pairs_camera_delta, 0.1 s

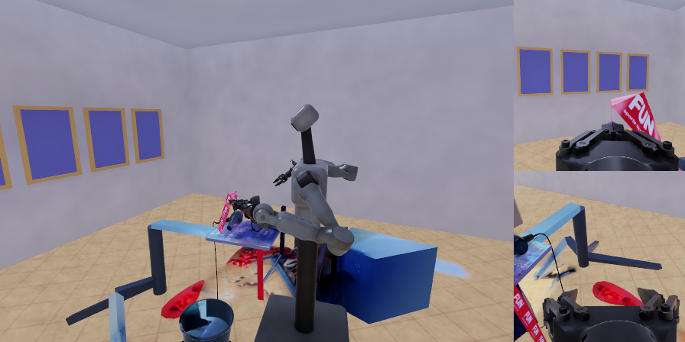R 142 107 2149, -81 58 4, -10 -21 97, 89. L -146 157 1419, -63 -16 76, 77 -14 62, 2. Camera 738, 0 -98 -21

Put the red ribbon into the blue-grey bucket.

L: position x=-11 y=-70 z=-5 rotation rx=+3.5 ry=-0.3 rz=+3.8 grip=-2
